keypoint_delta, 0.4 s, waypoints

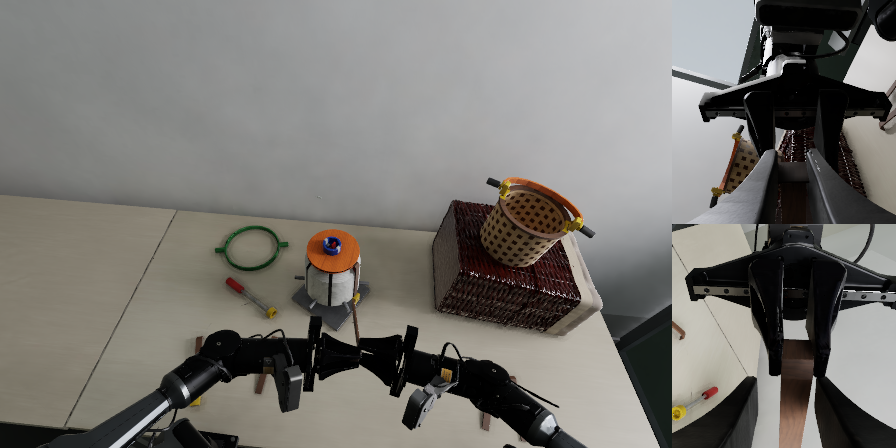R 72 637 251, -96 3 29, 7 -94 32, 31. L 47 625 236, 100 9 1, -9 93 -35, 16. Camera 962, 2 75 66, 100 -3 0

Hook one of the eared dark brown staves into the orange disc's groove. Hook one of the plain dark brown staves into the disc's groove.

R498499504500495501501503498 L500500500501485506499514495
